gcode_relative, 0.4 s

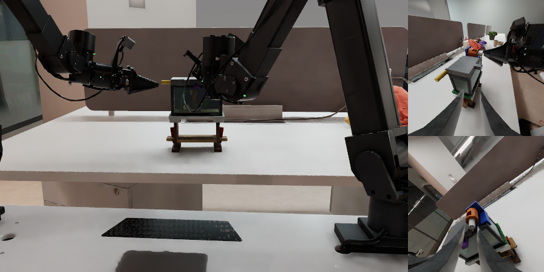R 433 -39 200, 100 7 0, 6 -73 -68, 23. L 420 114 181, 38 -91 -18, -92 -38 -2, 29. Camera -474 -85 264, 97 8 -23, 8 -100 0

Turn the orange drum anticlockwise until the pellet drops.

T1 G91 G1 X11.7 Y0.4 Z-0.5 A0.0 B0.0 C0.0 S24.2
T2 G91 G1 X0.0 Y0.0 Z0.0 A0.0 B0.0 C0.0 S29.8
